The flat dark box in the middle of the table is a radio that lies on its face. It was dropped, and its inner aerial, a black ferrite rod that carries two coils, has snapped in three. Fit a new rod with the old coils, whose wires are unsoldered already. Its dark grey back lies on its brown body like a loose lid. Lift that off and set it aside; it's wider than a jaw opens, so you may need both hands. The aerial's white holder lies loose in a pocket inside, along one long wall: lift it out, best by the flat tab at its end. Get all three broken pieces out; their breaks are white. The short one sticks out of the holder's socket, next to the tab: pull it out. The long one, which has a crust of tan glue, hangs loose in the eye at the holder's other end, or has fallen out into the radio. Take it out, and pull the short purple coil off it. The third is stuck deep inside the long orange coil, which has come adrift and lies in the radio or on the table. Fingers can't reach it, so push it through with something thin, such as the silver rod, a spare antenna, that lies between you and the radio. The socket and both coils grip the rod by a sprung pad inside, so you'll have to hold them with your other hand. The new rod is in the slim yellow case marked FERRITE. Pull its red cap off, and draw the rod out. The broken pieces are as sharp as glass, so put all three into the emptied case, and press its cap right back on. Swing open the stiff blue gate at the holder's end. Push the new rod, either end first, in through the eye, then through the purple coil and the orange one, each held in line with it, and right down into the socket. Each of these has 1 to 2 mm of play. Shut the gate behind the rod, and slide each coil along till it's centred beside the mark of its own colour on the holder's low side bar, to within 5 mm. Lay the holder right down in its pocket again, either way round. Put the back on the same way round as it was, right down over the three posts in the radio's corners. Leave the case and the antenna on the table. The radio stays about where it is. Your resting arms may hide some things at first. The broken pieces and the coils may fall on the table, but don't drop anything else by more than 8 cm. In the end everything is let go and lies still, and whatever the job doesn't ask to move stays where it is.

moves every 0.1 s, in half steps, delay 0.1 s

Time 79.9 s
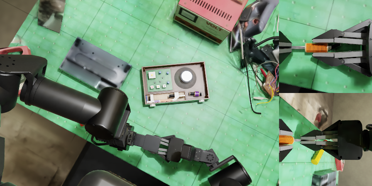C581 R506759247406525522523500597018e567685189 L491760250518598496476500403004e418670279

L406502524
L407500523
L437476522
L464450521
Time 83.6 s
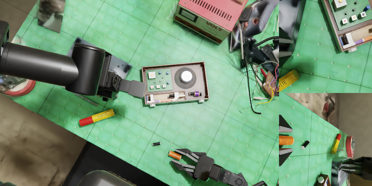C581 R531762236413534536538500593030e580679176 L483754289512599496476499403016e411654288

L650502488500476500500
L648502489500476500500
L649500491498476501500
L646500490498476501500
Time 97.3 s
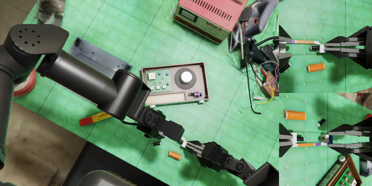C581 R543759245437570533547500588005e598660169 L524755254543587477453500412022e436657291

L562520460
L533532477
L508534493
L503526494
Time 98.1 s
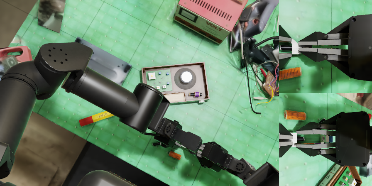C581 R543759245437570533547500588005e598660169 L536762248544587476453499412018e447665285

L500500500502500499487
L500500500502500499491
L500500500500500500491
L500500500500500500491
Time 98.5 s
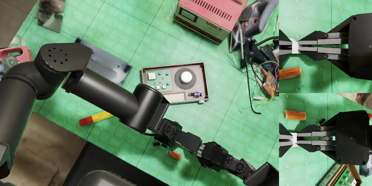C581 R543759245437570534547500588005e598660169 L536762247544587477453500412009e447665285

hold
L493500504
L484500509
L479500512
L478502515
L487502510
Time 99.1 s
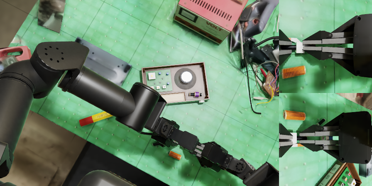C581 R543759245437570533547500588005e598660169 L533762248544587476453500412009e445665285

L496500505
hold
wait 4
L494470501
L488442500
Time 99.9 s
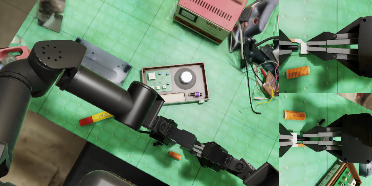C581 R543759245437570533547500588005e598660169 L532762249543587476453499412009e443664286

L458450508
L426474512
L388510513
L375528511
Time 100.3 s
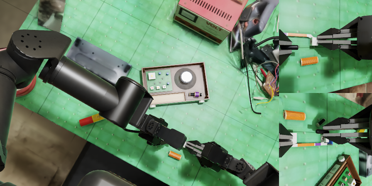C581 R543759245437570533547500588005e598660169 L521754250544586476453500412009e433659290

L391542507e413502485
L416546502e438510480
L458538494
L483532498
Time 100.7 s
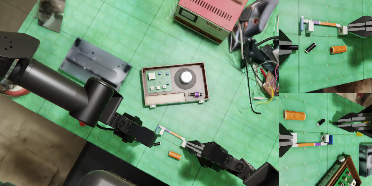C581 R543759245437570533547500588005e598660169 L503761252544587477453500412009e418658288

L498516497
L500508496
L500504496501502502514
L500502496501502502513
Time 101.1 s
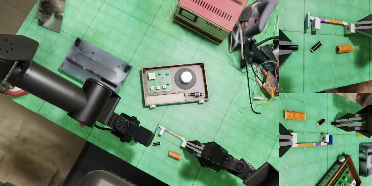C581 R543759245437570533547500588005e598660169 L501764252544587477453500412010e417660288

L501500497500500500511
hold
hold
hold
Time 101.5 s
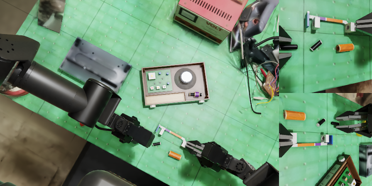C581 R543759245437570533547500588005e598660169 L502764251543587477453500412021e418660288

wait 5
L505482501
L513462502
L559454510499500498489
L599456517501500497489
L597472513502502496482
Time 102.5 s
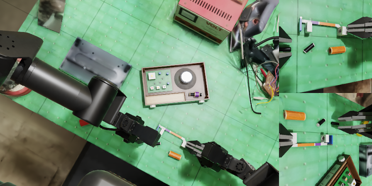C581 R543759245437570533547500588005e598660169 L508758252543587476454498411015e421659289

L570492510501502497488
L531502505500500500495
L513500502e504508495
hold
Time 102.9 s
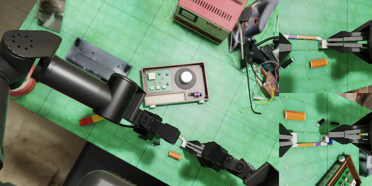C581 R543759245437570533547500588005e598660169 L519756254544587477453500412000e430660290

hold
hold
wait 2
L498508501
L497514502499502498500
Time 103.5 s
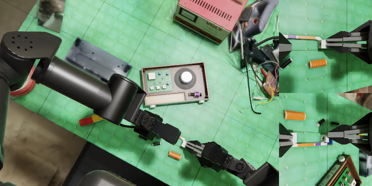C581 R543759245437570533547500588005e598660169 L520756253544587477453500412000e430661289

L496516500
L494514501
L497508499
L499504498
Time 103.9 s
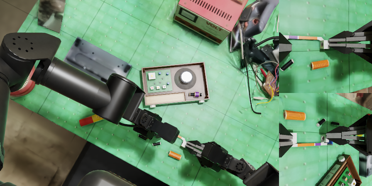C581 R543759245437570533547500588005e598660169 L519759254544586476453500412000e430661289

L496504500
L494504501
L490506503
L488508507
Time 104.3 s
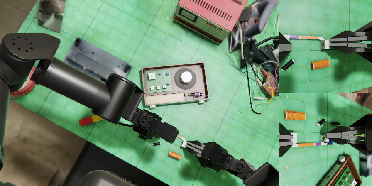C581 R543759245437570533547500588005e598660169 L519759254545586476452500412000e429661289

L482510513
L477510520
L470514529
L469514534
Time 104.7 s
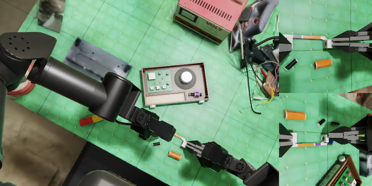C581 R543759245437570533547500588005e598660169 L517760255545586474452499412000e427661289

L471512537
L478508538
L491504537
L499504535
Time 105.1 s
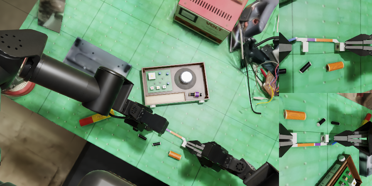C581 R543759245437570534547500588005e598660169 L512762261544586474452499412000e424659289

L506502531
L512500530
L513498523
L511496515
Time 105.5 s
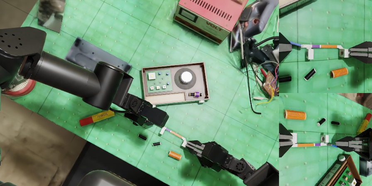C581 R543759245437570534547500588005e598660169 L512762265543587475452498412000e424658290

L497474499
L489454488
L491466492e475490501
L495490499e486502496
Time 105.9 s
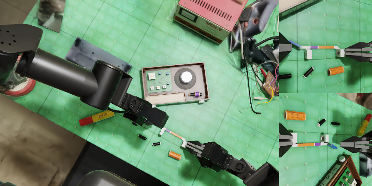C581 R543759245437570533547500588005e598660169 L511757265544586476452500412000e422656291

hold
L497502495
L498500497
L498500497
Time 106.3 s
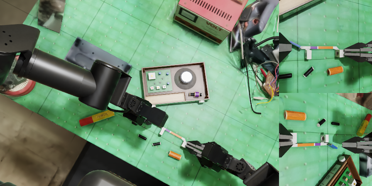C581 R543759245437570533547500588005e598660169 L511757265544586476453500412000e420657290

hold
hold
hold
L535496526497486499514
L574492552495472496508
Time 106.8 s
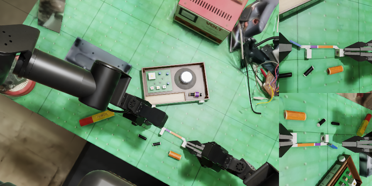C581 R543759245437570533547500588005e598660169 L512757265544586476454499411001e422657290

L606488573495466491513
L614490575493462492508
L615490577493462492508
L612488572493462492505e573536474
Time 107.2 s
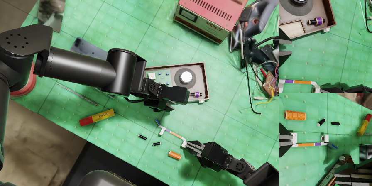C581 R543759245437570533547500588005e598660169 L532755280553583484478496403014e431661289

L586500554494472494500e560534472
L565512532494480494500
L531514514496490498500
L513504502
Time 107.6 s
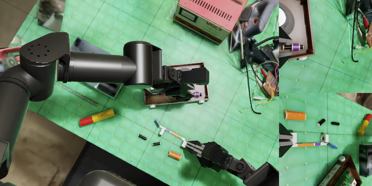C581 R543759245437570533547500588005e598660169 L547755290558581492496493400017e442666284

hold
hold
hold
hold
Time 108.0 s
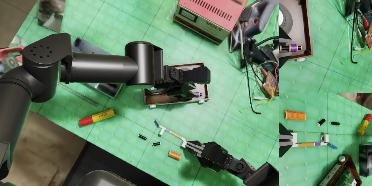C581 R543759245437570533547500588005e598660169 L548755290558581492496492400017e444667284

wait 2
L502508499501500502496
L502514496503498501500
L501520495
L499524494
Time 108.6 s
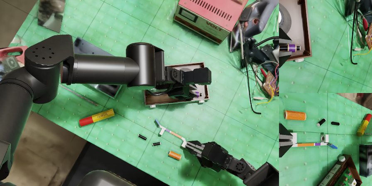C581 R543759245437570533547500588005e598660169 L548757290559581493497493400015e445668283

L498522497
L498520497
L498518497
L498516497
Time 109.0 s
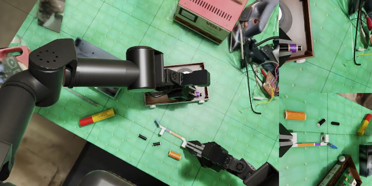C581 R543759245437570533547500588005e598660169 L548761290559581493498493400014e446669282

L498508497
L497504499
L497502499500500500486
L497502499500500500486
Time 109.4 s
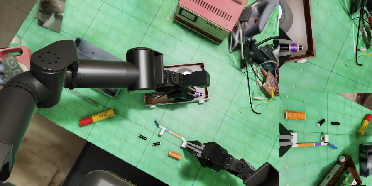C581 R543759245437570533547500588005e598660169 L548762289559581493497493400012e446670281

L497502499500500500490
L498502501500500500490
L498502501501500502490
hold
R500500500500500500514 L497484502
R500500500500500500514 L498466504
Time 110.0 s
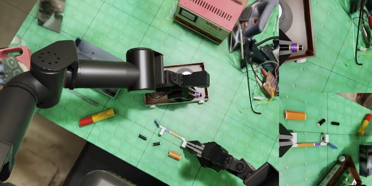C581 R543759245437570533547500588006e598660169 L548762289558581493497493400011e446669281

R500500500500500500512 L502454508
L508450509
R499476503 L491460492501510497490
R499452505 L475466473502518496490
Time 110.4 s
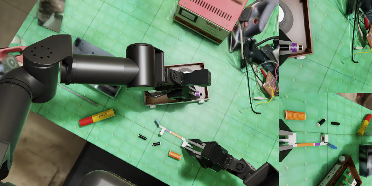C581 R543759245437570533547500588018e598660169 L547755288558581492496493400011e443667284

R495448524504500507500 L450486453505530497490
R490456538509500516500 L438496436506540499490
R481478555515500526511 L432502433506544499490
R473496566517500534511 L436500433505544497490e452490504
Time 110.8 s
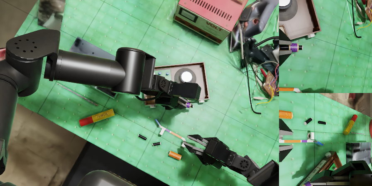C581 R540749250431563536547500589020e598659170 L537752277556581481472496404011e434664287

R471512565515500535508 L447512447503532498490e464500498
R471518565515502531500 L459520457502520499490
R482516538509502516500 L477514476500510500490
R494510510 L494504490
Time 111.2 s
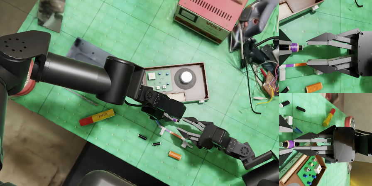C581 R534750263419541542546500589030e589671180 L527755268552581472453500412011e427663287

hold
hold
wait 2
R492506502498502501500
R484512504
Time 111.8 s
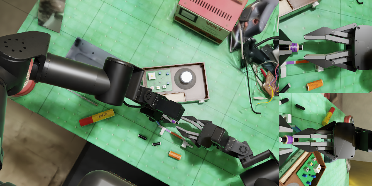C581 R534751263419540543547500588030e587673181 L527755267552581471453499412011e427663287

R479516507
R482516508
R485512506
R489508504
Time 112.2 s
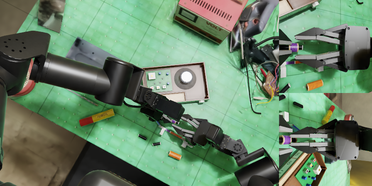C581 R531753265419540543547501588030e584674183 L527755267552581471453499412010e427663287

R494504501
R497502499
R499502498500500500470
R499502498500500500470
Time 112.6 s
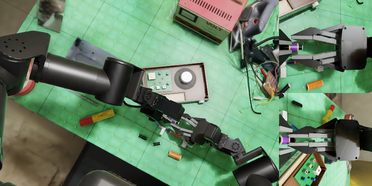C581 R530754266419540543547501588024e584675183 L527755267552581471453499412010e427663287

R499502498499500498482
R497502499500500500484
R499502498500500500484
R499502498500500500484
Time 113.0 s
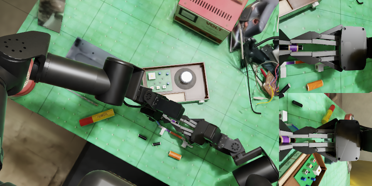C581 R530754266419540543548500588017e584675183 L527755267552581471453499412010e427663287

hold
hold
R507502496
R514502492
R524502486
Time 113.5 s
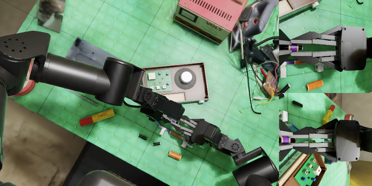C581 R530754265419540543547500588017e584675183 L527755267552581471453499412010e427663287

R532502484
R536502482
R536502482
R524502489
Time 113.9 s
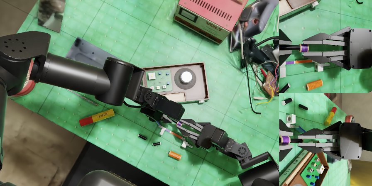C581 R536754262419540543547500588017e585674182 L527755267552581471452499412010e427663287

R508500498
R502496503
R502496503
R502496503
R502496503
R502498503
hold
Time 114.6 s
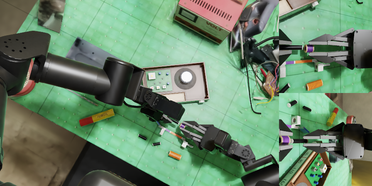C581 R537754261419540543547501588017e585674181 L527755267552581471452499412010e427663287

hold
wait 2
R516514504498500497490 L476494498
R535530505497498495490 L452488493
R533536506 L408502484
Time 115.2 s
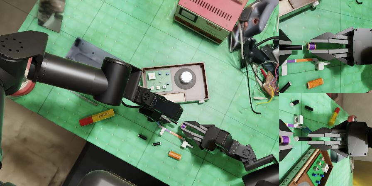C581 R540756261419541542547501588017e584675182 L525754266552580471453499412010e424662287

R520536507 L379516477
R506522503 L357528471
R501510502 L356528470
L381532474e417486464
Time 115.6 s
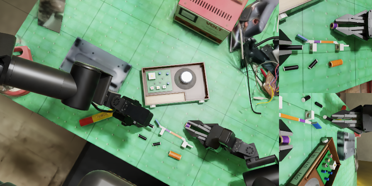C581 R543762262420543542547501588017e578679188 L502756263553580472452501412010e407658285

L406538477e442496467
L451534482
L480532493
L498516497
